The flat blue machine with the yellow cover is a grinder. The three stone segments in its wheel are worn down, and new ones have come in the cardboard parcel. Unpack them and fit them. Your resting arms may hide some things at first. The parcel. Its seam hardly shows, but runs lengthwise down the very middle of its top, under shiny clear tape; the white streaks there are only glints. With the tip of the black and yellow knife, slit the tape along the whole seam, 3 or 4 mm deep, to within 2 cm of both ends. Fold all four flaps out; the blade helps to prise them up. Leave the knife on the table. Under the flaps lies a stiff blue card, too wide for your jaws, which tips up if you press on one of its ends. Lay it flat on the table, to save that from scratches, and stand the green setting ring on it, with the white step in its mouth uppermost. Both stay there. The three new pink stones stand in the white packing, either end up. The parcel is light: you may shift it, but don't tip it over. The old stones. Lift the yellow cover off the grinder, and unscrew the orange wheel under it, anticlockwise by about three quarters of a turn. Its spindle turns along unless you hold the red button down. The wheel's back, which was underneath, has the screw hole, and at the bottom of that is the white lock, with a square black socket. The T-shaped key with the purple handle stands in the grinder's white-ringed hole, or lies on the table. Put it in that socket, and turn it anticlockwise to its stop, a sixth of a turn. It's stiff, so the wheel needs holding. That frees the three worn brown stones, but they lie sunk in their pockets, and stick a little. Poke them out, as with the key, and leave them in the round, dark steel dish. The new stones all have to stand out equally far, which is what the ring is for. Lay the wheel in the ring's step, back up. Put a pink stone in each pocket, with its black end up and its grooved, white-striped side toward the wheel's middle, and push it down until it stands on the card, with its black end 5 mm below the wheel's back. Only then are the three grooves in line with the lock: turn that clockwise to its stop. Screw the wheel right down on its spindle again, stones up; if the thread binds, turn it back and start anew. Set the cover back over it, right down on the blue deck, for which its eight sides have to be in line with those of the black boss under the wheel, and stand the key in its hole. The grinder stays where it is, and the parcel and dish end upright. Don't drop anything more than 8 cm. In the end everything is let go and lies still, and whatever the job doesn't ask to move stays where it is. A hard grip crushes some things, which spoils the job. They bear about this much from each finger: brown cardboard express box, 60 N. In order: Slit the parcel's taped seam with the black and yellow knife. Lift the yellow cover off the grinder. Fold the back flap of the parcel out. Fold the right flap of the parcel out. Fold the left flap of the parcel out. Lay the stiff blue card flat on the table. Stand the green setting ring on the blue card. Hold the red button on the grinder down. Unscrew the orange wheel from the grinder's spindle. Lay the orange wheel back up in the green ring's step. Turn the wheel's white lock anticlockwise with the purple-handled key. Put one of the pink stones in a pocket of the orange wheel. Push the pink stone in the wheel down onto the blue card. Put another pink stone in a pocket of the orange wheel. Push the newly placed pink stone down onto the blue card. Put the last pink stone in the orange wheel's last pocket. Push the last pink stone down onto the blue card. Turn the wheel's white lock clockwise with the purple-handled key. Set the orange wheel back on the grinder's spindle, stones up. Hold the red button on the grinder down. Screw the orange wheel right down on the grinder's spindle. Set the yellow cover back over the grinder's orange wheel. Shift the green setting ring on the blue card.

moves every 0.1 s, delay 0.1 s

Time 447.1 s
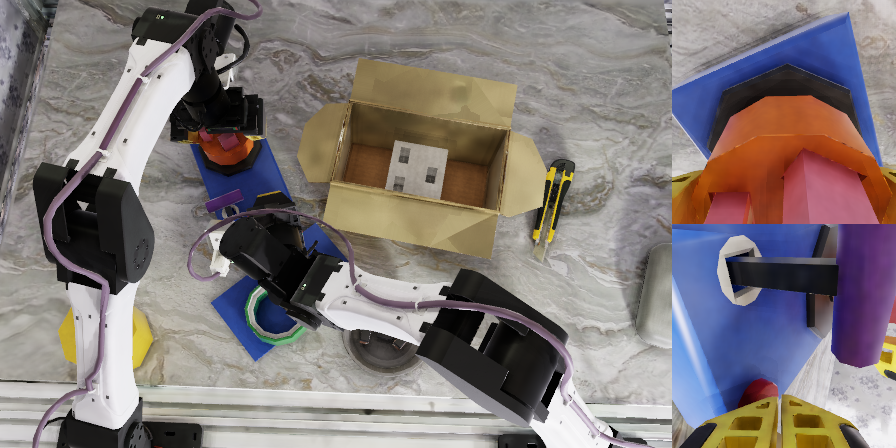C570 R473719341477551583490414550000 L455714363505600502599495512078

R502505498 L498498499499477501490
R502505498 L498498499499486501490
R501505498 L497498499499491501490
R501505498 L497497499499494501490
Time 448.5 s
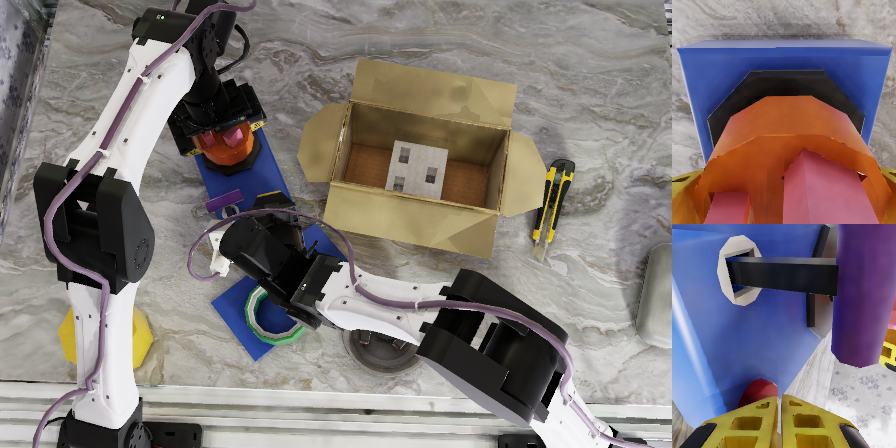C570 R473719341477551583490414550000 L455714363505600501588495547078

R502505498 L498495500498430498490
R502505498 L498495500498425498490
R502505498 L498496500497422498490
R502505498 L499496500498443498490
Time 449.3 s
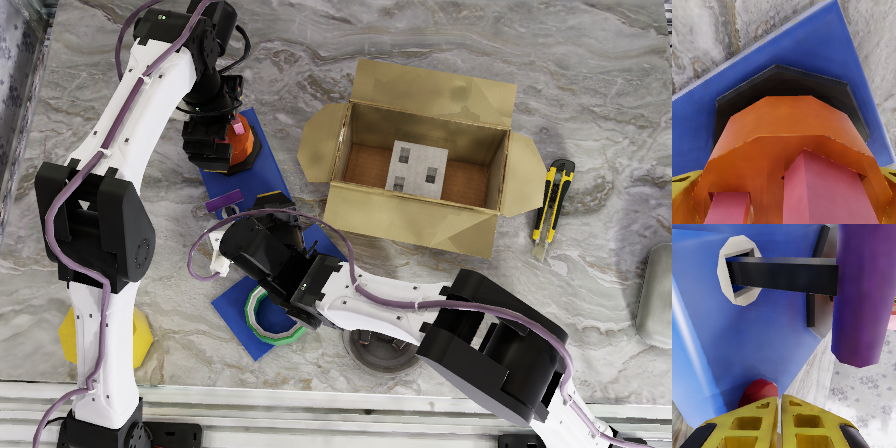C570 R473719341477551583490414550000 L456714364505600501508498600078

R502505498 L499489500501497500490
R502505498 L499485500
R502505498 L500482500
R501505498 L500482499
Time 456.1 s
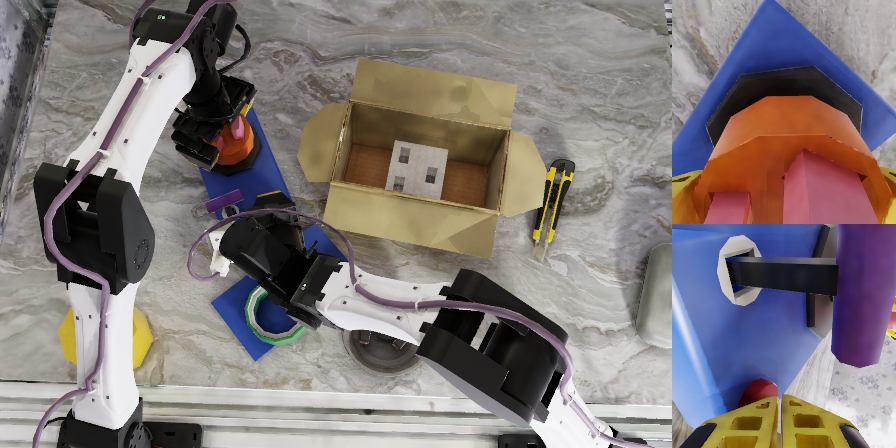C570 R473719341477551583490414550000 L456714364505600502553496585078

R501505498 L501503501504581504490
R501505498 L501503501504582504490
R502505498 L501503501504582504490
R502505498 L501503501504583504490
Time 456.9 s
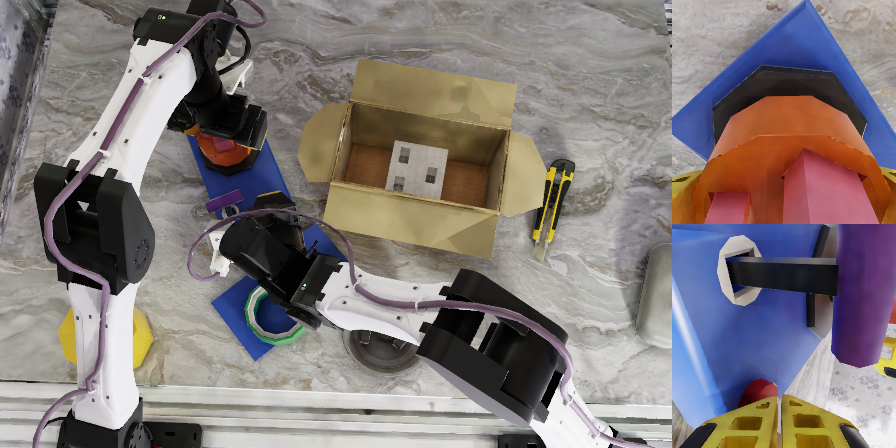C570 R473719341477551583490414550000 L455714363503600502596497472078

R502505498 L502505501503570503490
R501505498 L502505502503576503490
R501505498 L502506501502558502490
R502505498 L502506501501538501490
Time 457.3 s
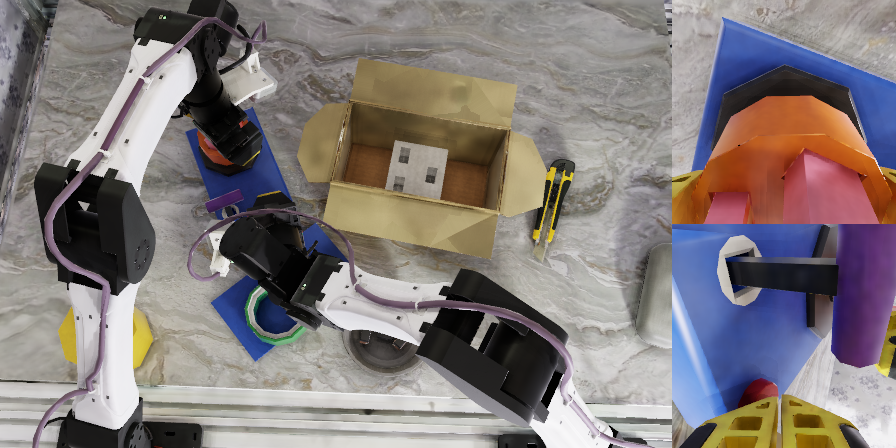C570 R473719341477551583490414550000 L455714364503600503565500424078

R502505498 L502506501501521500490
R501505498 L502506501500512500490
R501505498 L502506501500507500490
R501505498 L502505500500505500490
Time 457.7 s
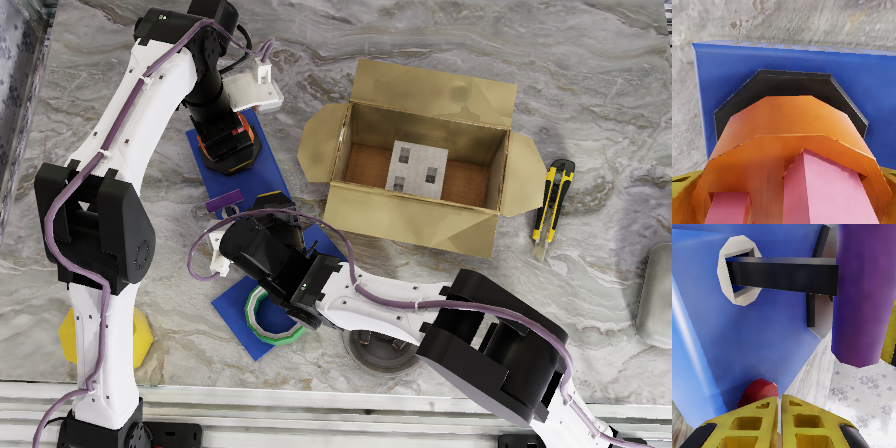C570 R473719341477551583490414550000 L455714364503600503547501412078

R502505498 L502505500500503500490
R502505498 L502505500
R502505498 L502504500
R501505498 L502504500
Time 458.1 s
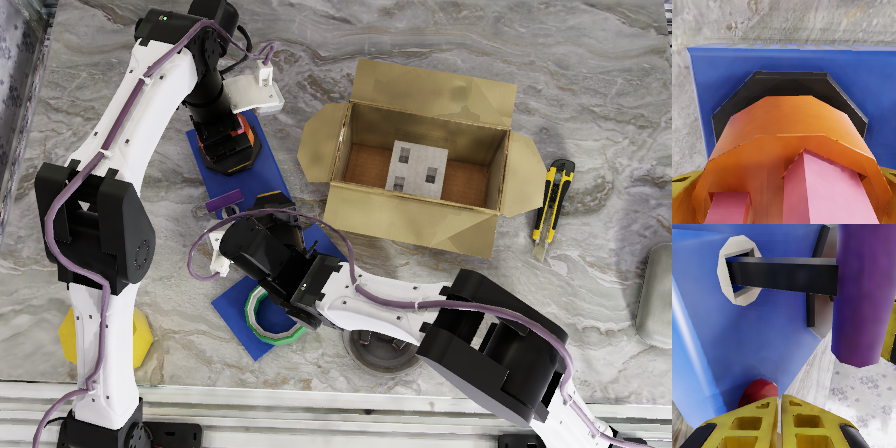C570 R473719341477551583490414550000 L455714364503600502544501410078

R502505498 L501504500
R502505498 L501504500
R502505498 L501504500
R501505498 L501504500
R501505498 L501504500
R502505498 L501504500
R501505498 L501504500
R502505498 L501504500
R501505498 L501504500500522501490
R501505498 L501504500501543502490
R501505498 L501504500502561502490
R502505498 L501504500502570503490
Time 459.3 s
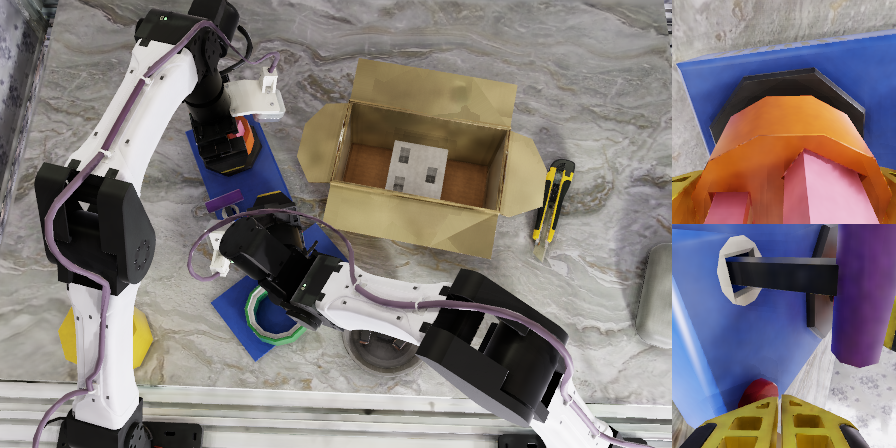C570 R473719341477551583490414550000 L455714364503600503523502403078

R502505498 L501503500502575503490
R502505498 L501503500502577503490
R502505498 L501504500501557502490
R501505498 L501504499501536501490
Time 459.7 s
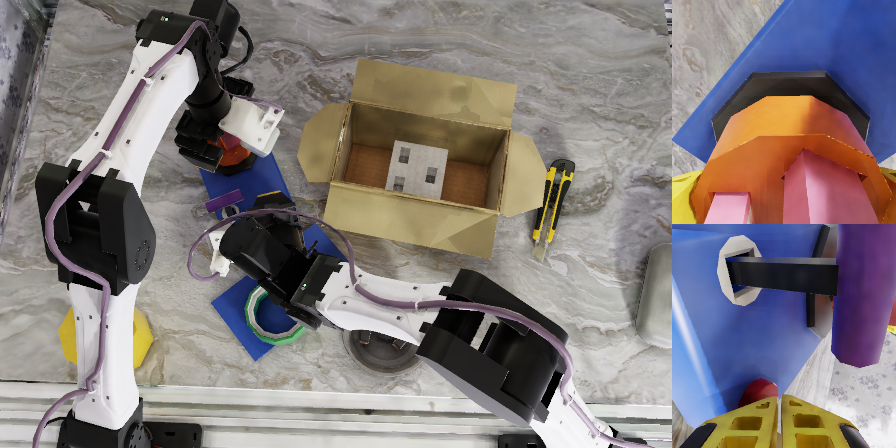C570 R473719341477551583490414550000 L455714364503600503456504410078

R501505498 L501503499500518500490
R501505498 L501503499499509499490
R502505498 L501503499499504499490
R502505498 L501503499
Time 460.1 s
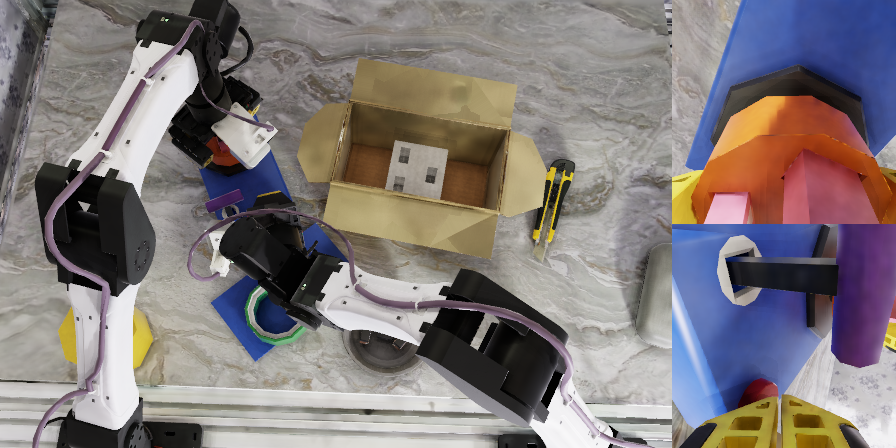C570 R473719341477551583490414550000 L455714364503600503437504422078

R502505498 L501503499
R501505498 L501503499
R501505498 L501503499
R501505498 L501503499
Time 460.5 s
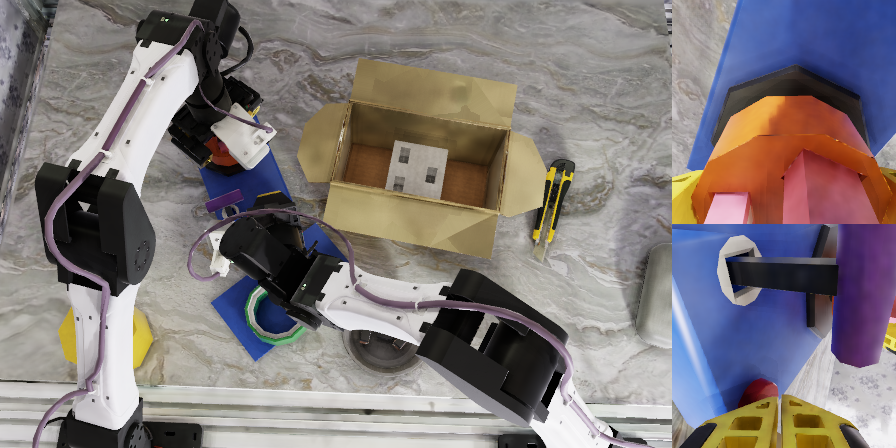C570 R473719341477551583490414550000 L455714364503600503436504423078

R502505498 L501503499
R502505498 L501503499
R502505498 L501503499
R502505498 L501503499
R502505498 L501503499
R501505498 L501499499
R501505498 L501496499
R501505498 L501496499498478498490
R502505498 L501496500498456497490
R502505498 L501496501497437496490
R502505498 L502496500497427496490
R501505498 L502497500496422496490
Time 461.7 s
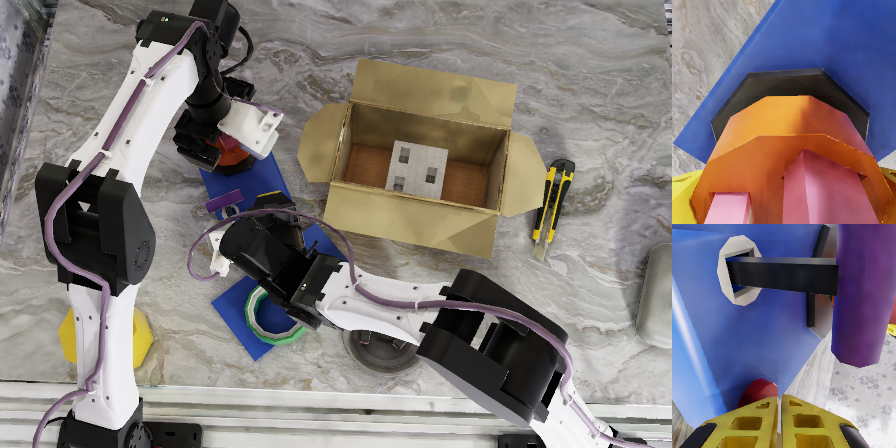C570 R473719341477551583490414550000 L455714364502600503467504406078

R501505498 L502497501496419495490
R501505498 L502497501496418495490
R502505498 L502497501496418495490
R502505498 L502497501496417496490
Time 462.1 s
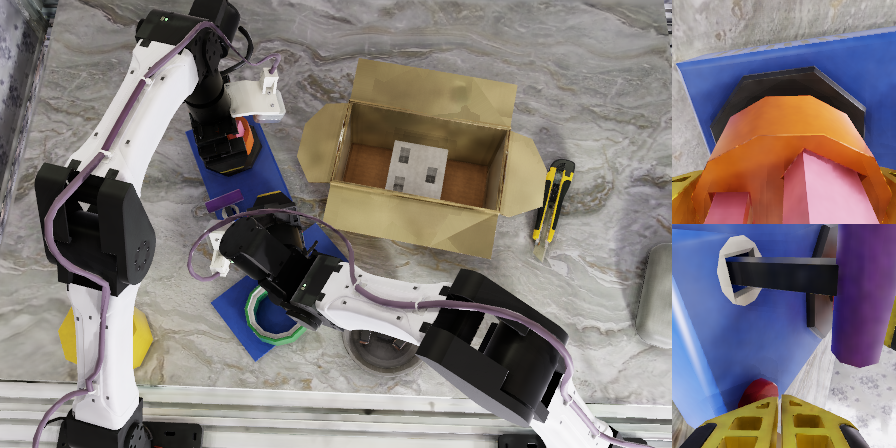C570 R473719341477551583490414550000 L455714364502600503538502408078

R502505498 L502498502496417496490
R501505498 L502498502497417496490
R501505498 L501498502497417496490
R502505498 L501498502496417496490
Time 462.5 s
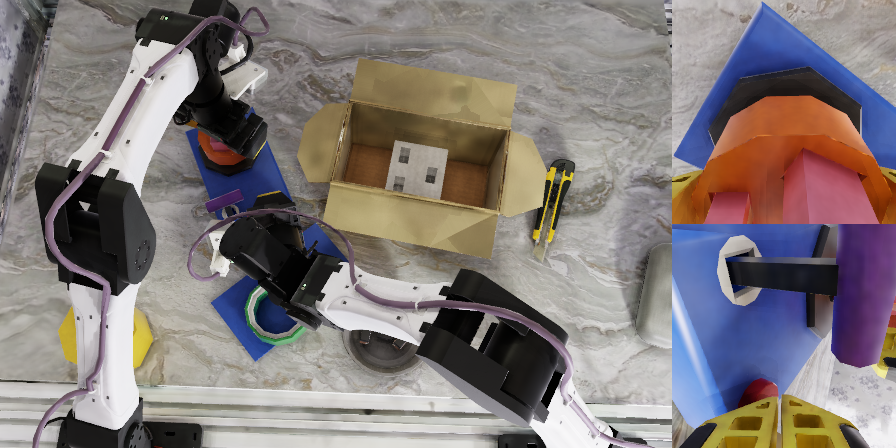C570 R473719341477551583490414550000 L455714364502600503591499459078

R502505498 L500499501496417496490
R502505498 L500499501497439497490
R501505498 L500498501498460498490
R501505498 L500498500498478498490
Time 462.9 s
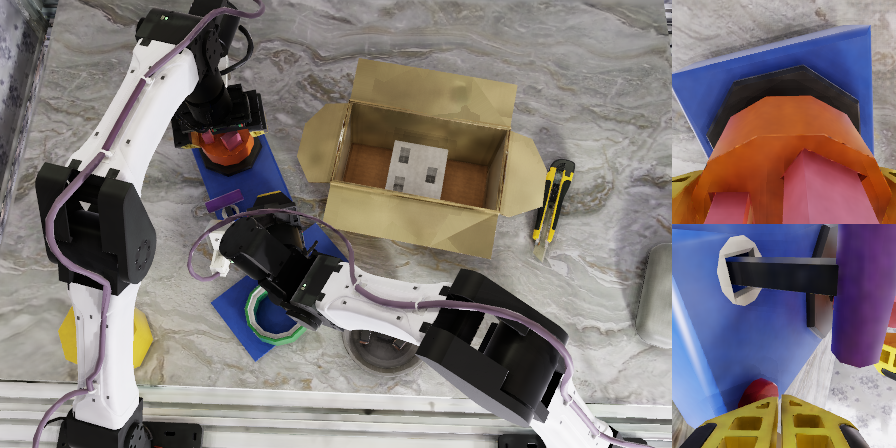C570 R473719341477551583490414550000 L455714363503600502597497524078

R502505498 L500498500499487499490
R502505498 L500498501499492499490
R502505498 L500498501499494499490
R501505498 L500498501500496499490
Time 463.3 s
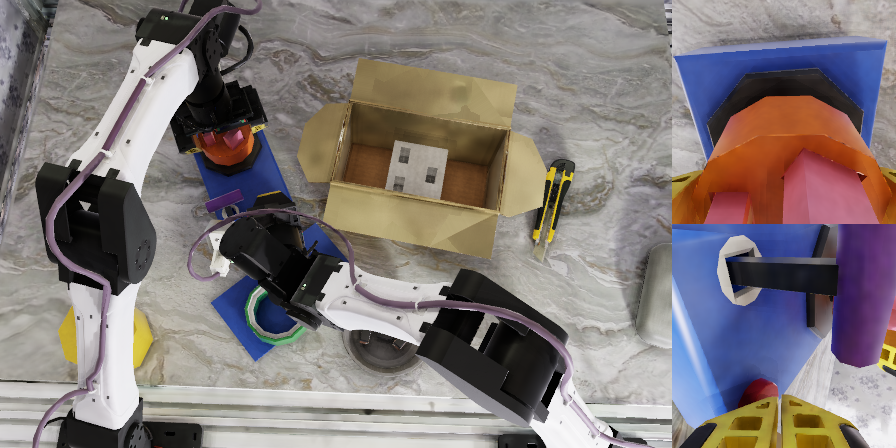C570 R473719341477551583490414550000 L455714363503600502593497537078

R501505498 L500498501
R501505498 L500498501
R502505498 L500498501
R502505498 L500498501
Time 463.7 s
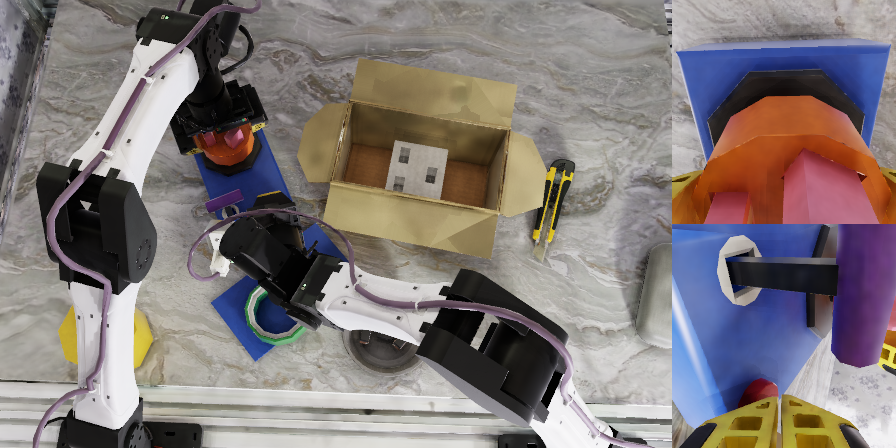C570 R473719341477551583490414550000 L455714363503600502592497540078

R501505498 L500498501
R501505498 L500498501
R502505498 L500498501499479499490
R502505498 L500498501498458498490
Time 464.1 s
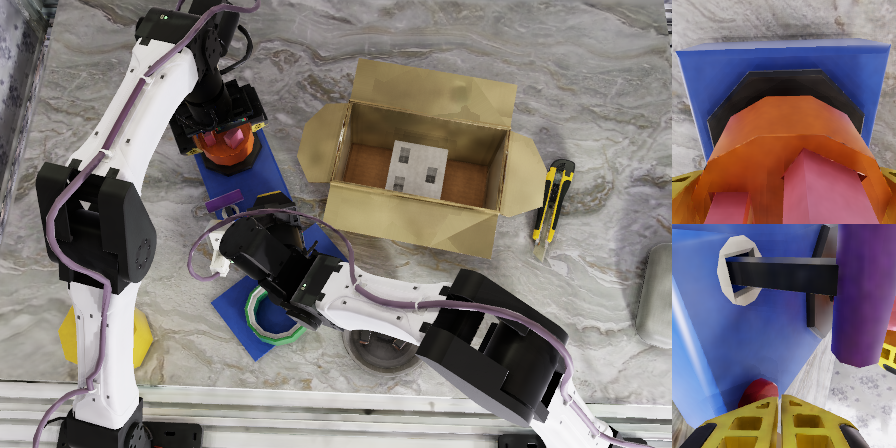C570 R473719341477551583490414550000 L455714363503600502591496541078

R502505498 L500498501498439498490
R501505498 L500496501498430498490
R501505498 L500496501498425498490
R502505498 L500496501498422498490
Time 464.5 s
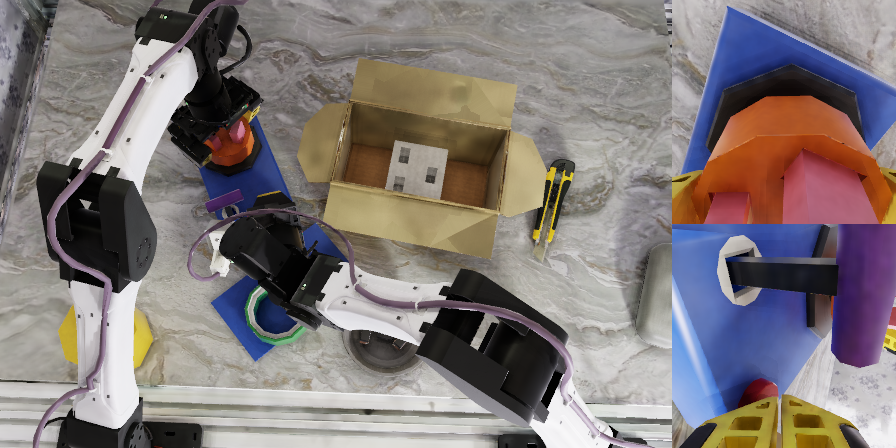C570 R473719341477551583490414550000 L456714364504600501558497581078

R502505498 L500496501499443499490
R502505498 L500497501499464500490
R501505498 L500497500500482500490
R501505498 L500497500501491500490
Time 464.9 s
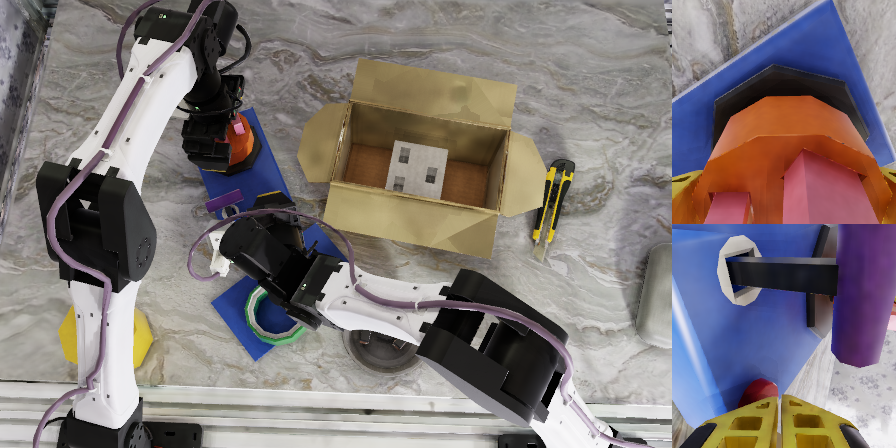C570 R473719341477551583490414550000 L456714364504600501509499600078

R502505498 L500493500501495501490
R502505498 L500490500
R502505498 L500486500
R501505498 L500482500
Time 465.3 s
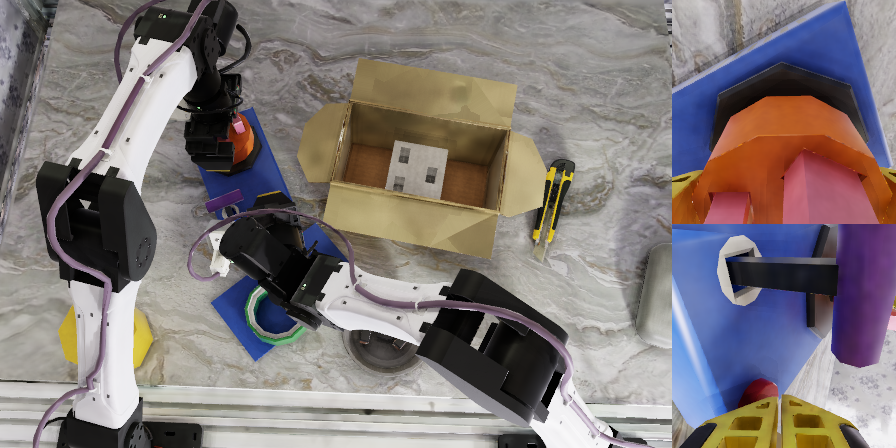C570 R473719341477551583490414550000 L456714364505600501503499600078

R502505498 L500483500
R501505498 L500483500
R502505498 L500486499
R502505498 L498489497
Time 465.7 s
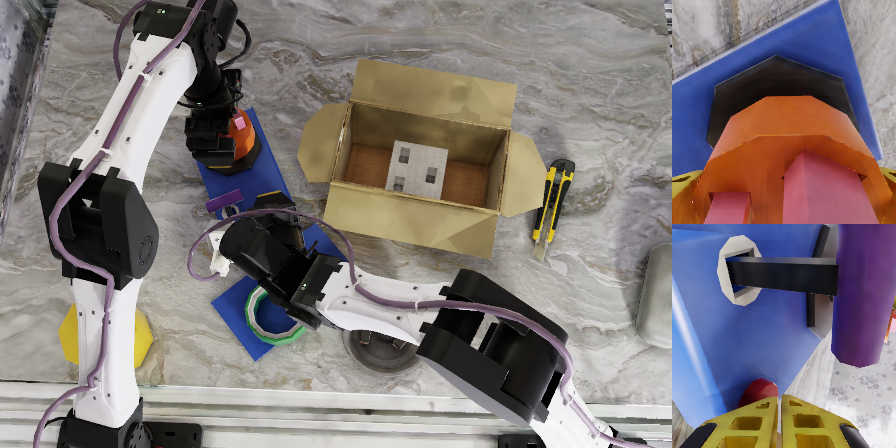C570 R473719341477551583490414550000 L457712365506600501502499600078

R502505498 L497490497501502503490
R501505498 L496490497501502503490
R501505498 L496490497501502503490
R501505498 L496491496500501503490
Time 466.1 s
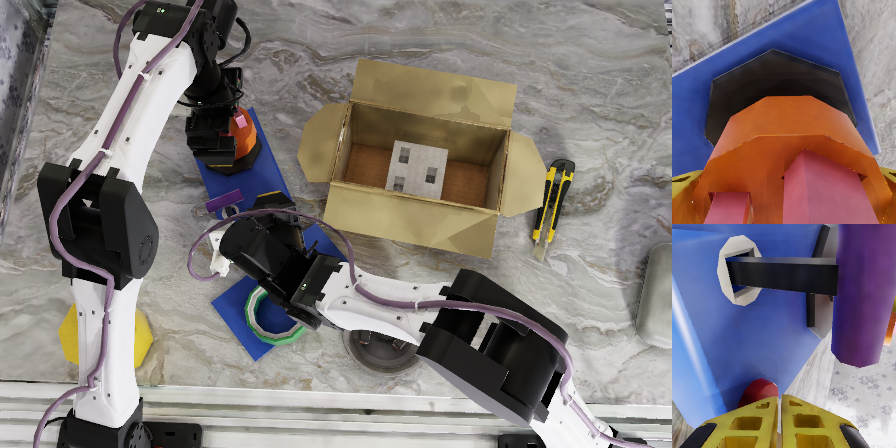C570 R473719341477551583490414550000 L457712365507600502502498600078

R502505498 L496492495500501503490
R502505498 L496494495
R502505498 L496495496
R501505498 L497495498
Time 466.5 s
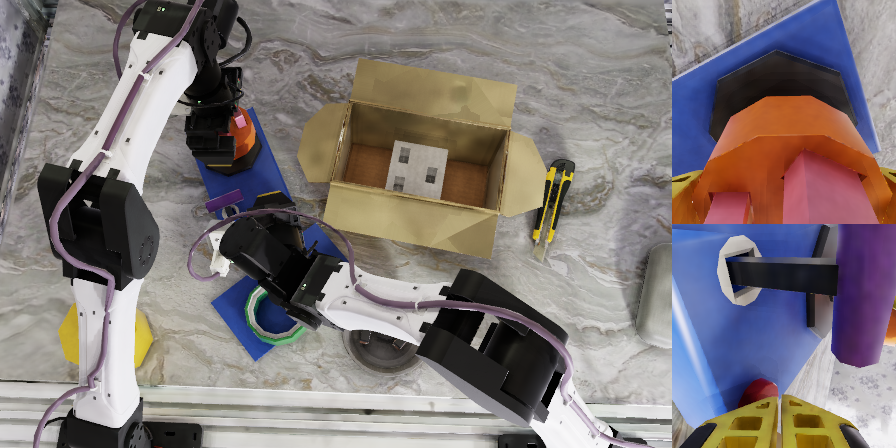C570 R473719341477551583490414550000 L457711365505600501502498600078

R501505498 L498495498
R501505498 L499495499
R502505498 L500495499
R502505498 L500495500
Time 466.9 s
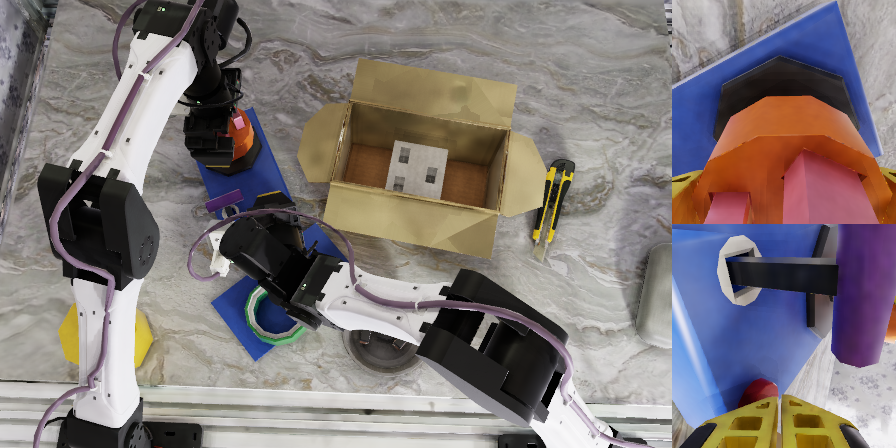C570 R473719341477551583490414550000 L456711364504600501502499600078

R502505498 L500496500
R501505498
R502505498
R502505498
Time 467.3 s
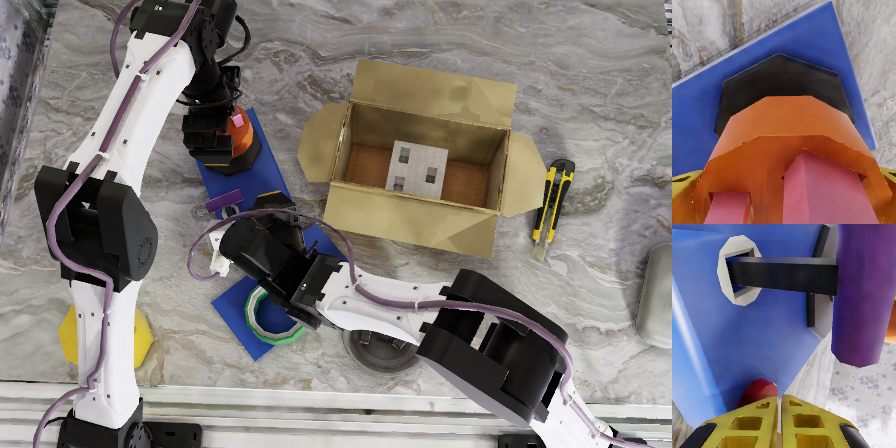C570 R473719341477551583490414550000 L456710364504600502503498600078

R502505498
R501505498
R501505498
R502505498
R502505498
R502505498
R501505498
R501505498 L500503499
R501505498 L499505499
R502505498 L499506499
R502505498 L500503502
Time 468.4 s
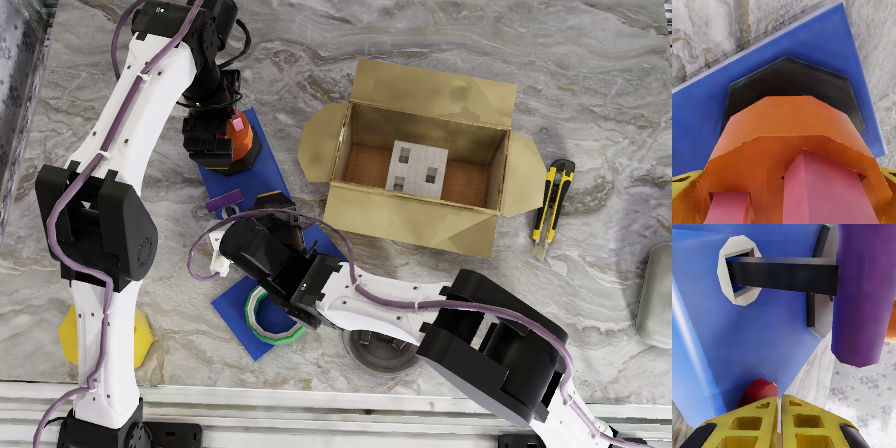C570 R473719341477551583490414550000 L456711363504600500503500600078

R502505498 L500499505503500499490
R502505498 L501496508505500499490
R502505498 L501496509505500499490
R501505498 L501496508505500499490
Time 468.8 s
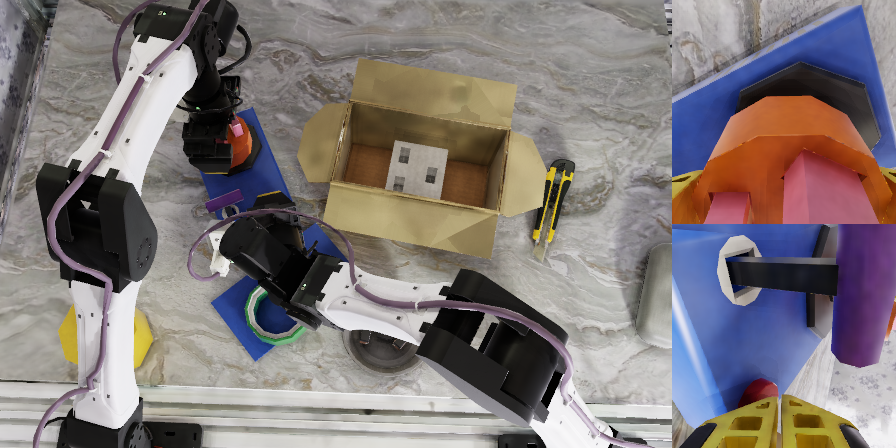C570 R473719341477551583490414550000 L455712362503600498503502600078

R501505498 L501498508504500499490
R502505498 L501500507504500499490
R502505498 L501502506
R502505498 L500504504
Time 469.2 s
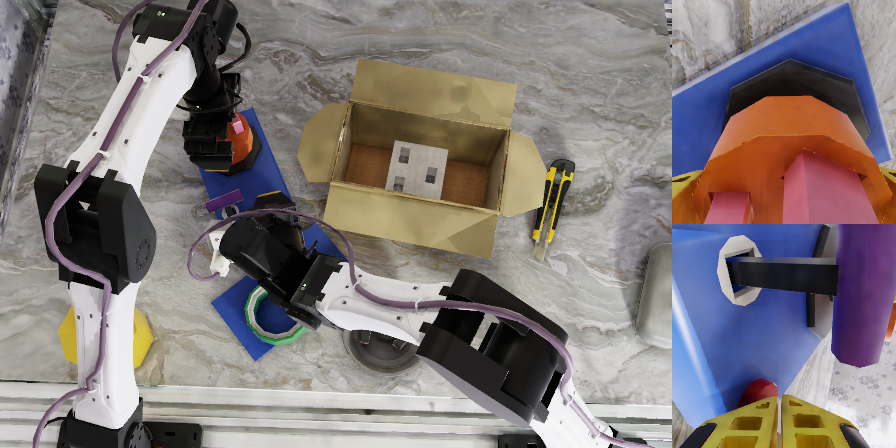C570 R473719341477551583490414550000 L456712363504600501503499600078

R501505498 L500505503
R501505498 L500505502
R501505498 L500503502
R502505498 L500502501
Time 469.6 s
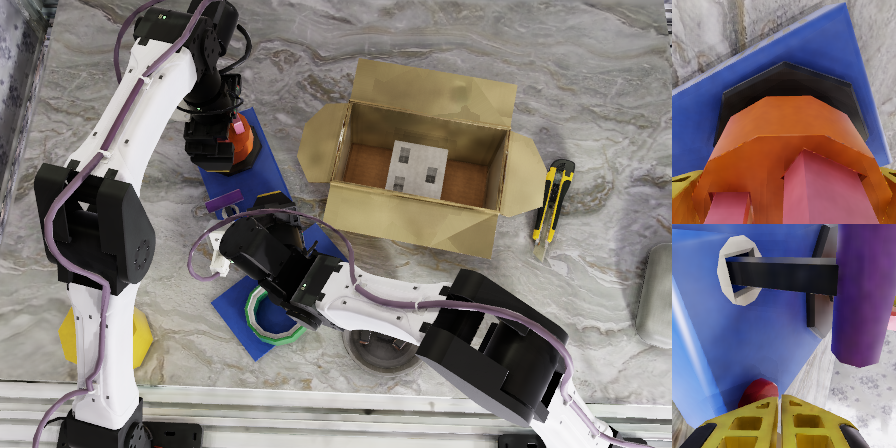C570 R473719341477551583490414550000 L456713363504600502503498600078

R502505498 L500502501
R502505498 L500502501
R501505498
R502505498
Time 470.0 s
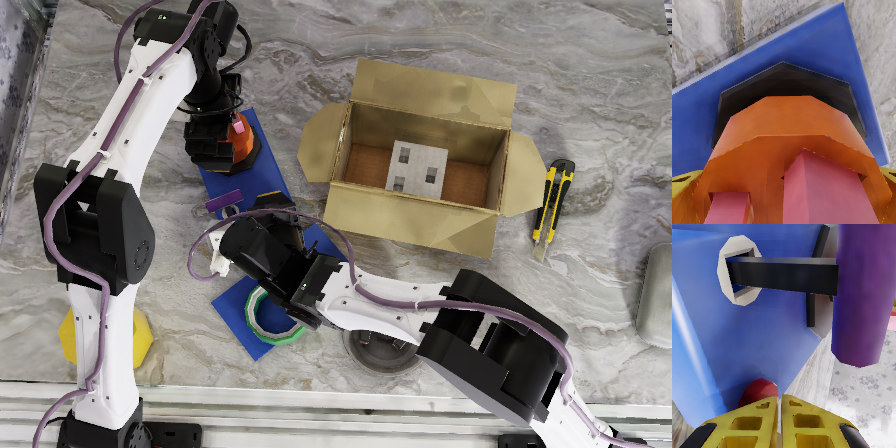C570 R473719341477551583490414550000 L456713364504600502503497600078

R501505498
R502505498
R501505498
R502505498
R502505498
R502505498
R501505498
R501505498 L501503500
R501505498 L501504500
R502505498 L501504500500522501490
R502505498 L501503500501543501490
R501505498 L501502500502561502490
R501505498 L500502501502570503490
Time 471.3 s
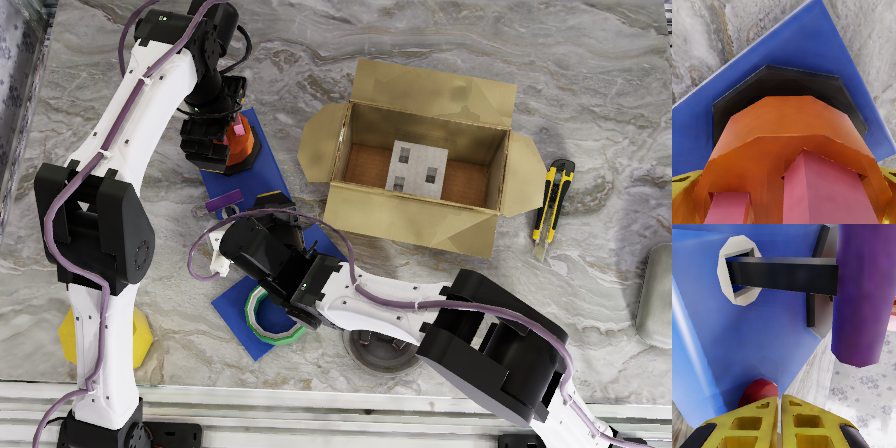C570 R473719341477551583490414550000 L456714364504600502525497597078

R501505498 L501502501503575503490
R502505498 L500502501503577503490
R502505498 L500502501503578503490
R502505498 L500502501503579503490
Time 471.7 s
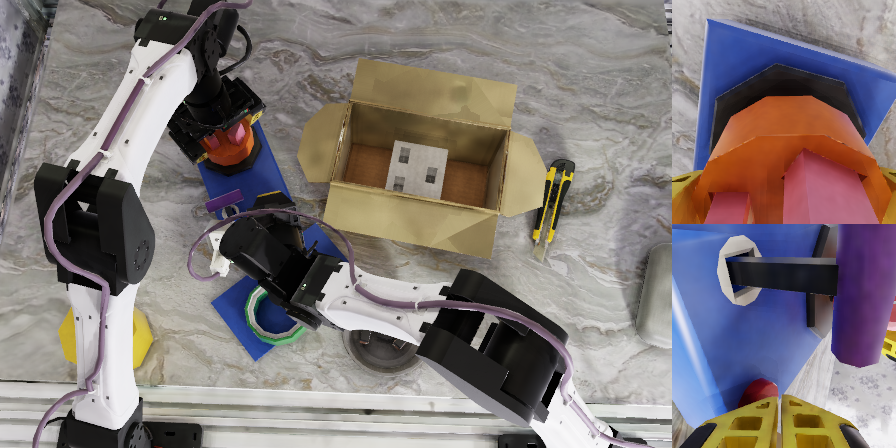C570 R473719341477551583490414550000 L455714363504600502581496558078

R501505498 L501502501503579503490
R501505498 L501502501503580503490
R502505498 L501504502502558502490
R502505498 L501505502501536501490
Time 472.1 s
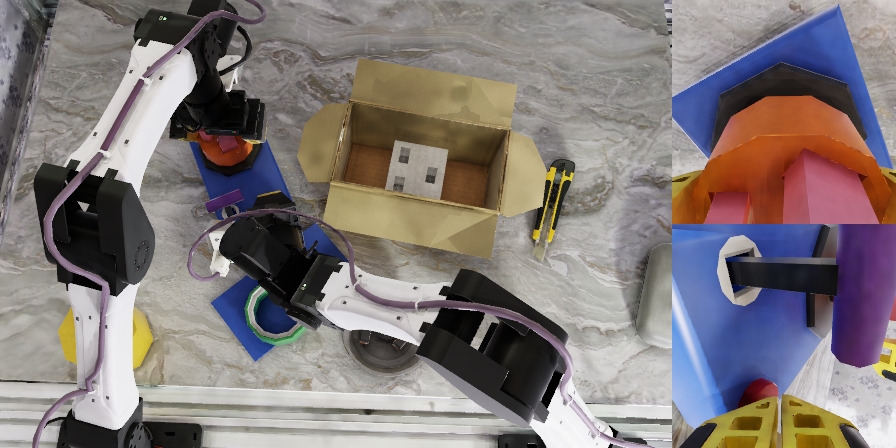C570 R473719341477551583490414550000 L455714363503600502599497488078

R502505498 L501505503502540501490
R501505498 L501505503502553502490
R501505498 L501505502503566502490
R502505498 L501505502503573503490
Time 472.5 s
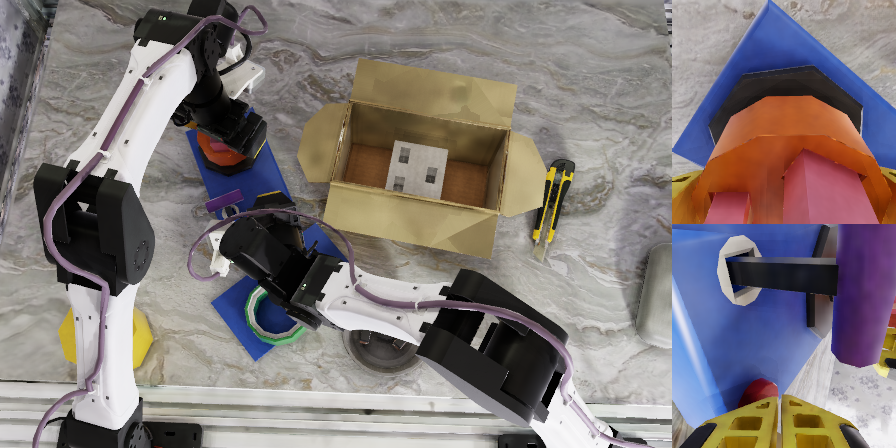C570 R473719341477551583490414550000 L455714363503600502585499447078

R502505498 L501505502502555502490
R502505498 L501504502501535501490
R501505498 L501504502500518501490
R501505498 L501504502500509500490
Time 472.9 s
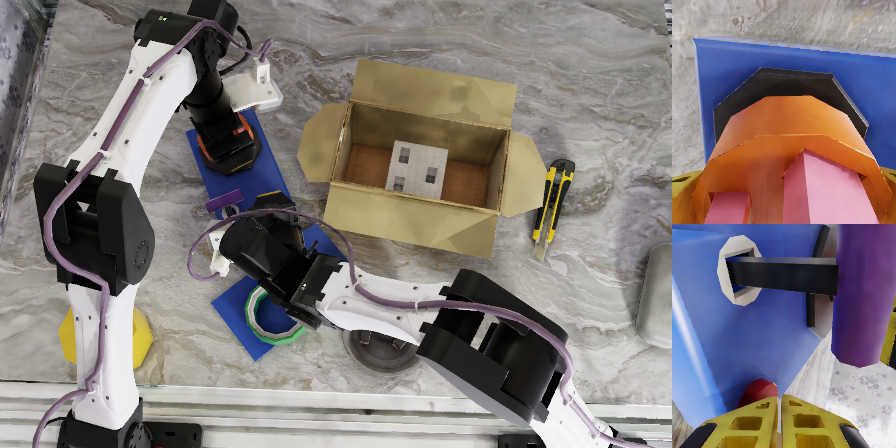C570 R473719341477551583490414550000 L455714364503600503549501413078

R502505498 L501504502500504500490
R502505498 L501504502
R501505498 L501504502
R501505498 L501504502
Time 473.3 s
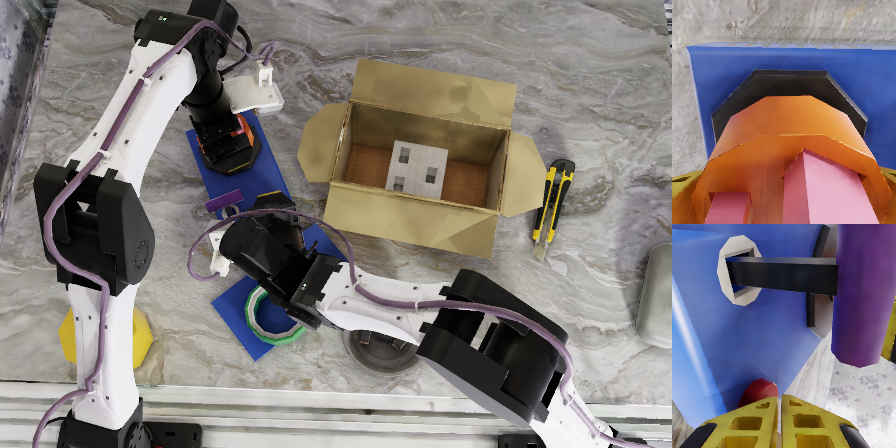C570 R473719341477551583490414550000 L455714364503600503544501410078

R501505498 L501504502
R502505498 L501504501
R502505498 L501504501
R502505498 L501504501
R502505498 L501504501
R502505498 L501504501500521501490
R502505498 L501503501501543502490
R502505498 L501503500502561502490
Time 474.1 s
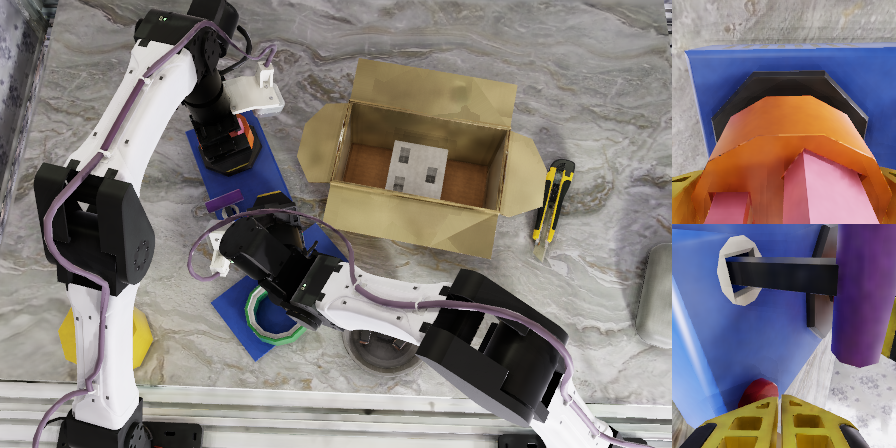C570 R473719341477551583490414550000 L455714364503600503536502407078

R501505498 L501503501503571503490
R501505498 L501503501503576503490
R501505498 L501503500503579503490
R501505498 L501503500502558502490
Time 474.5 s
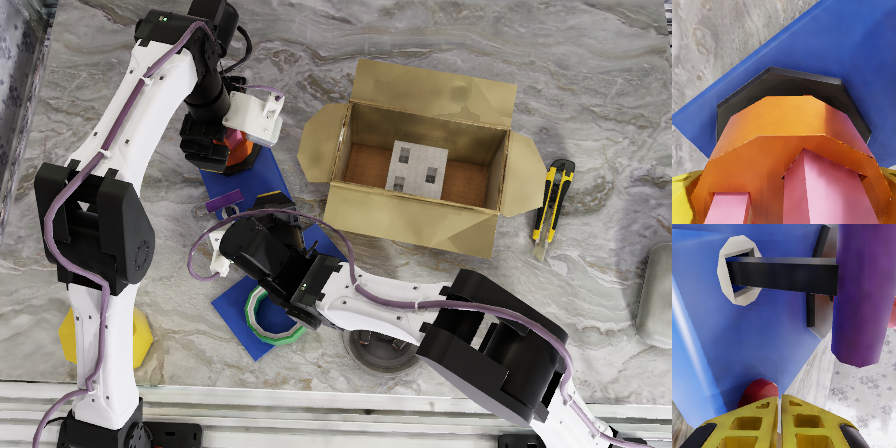C570 R473719341477551583490414550000 L455714364503600503473504404078

R502505498 L501503500501537501490
R502505498 L501503500501519501490
R502505498 L501503500500510500490
R501505498 L501503500500506500490
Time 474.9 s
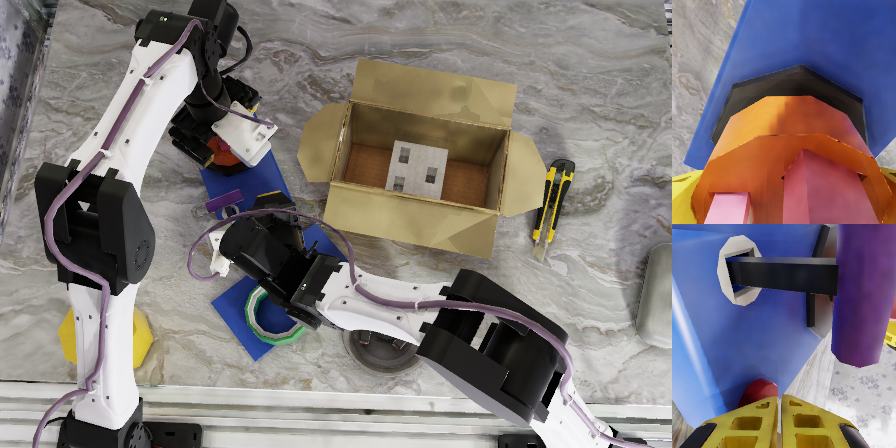C570 R473719341477551583490414550000 L455714364503600503440504420078

R501505498 L501503500500504500490
R502505498 L501503500
R502505498 L501502499
R502505498 L501503499
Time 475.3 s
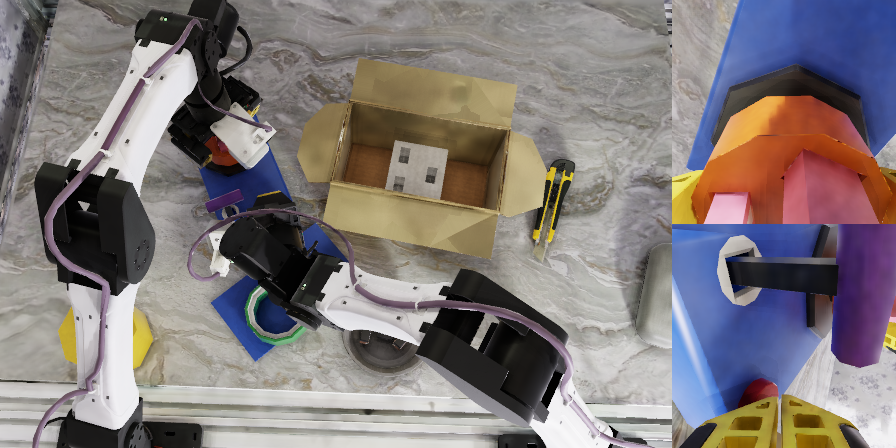C570 R473719341477551583490414550000 L455714364503600503436504423078

R501505498 L500503499
R501505498 L500502499
R502505498 L501502499
R502505498 L501502499
R502505498 L501502499
R501505498 L500502499
R501505498 L500499499
R501505498 L500496499
R502505498 L500496499498478499490
R502505498 L501496499497456498490
R501505498 L501496500497438497490
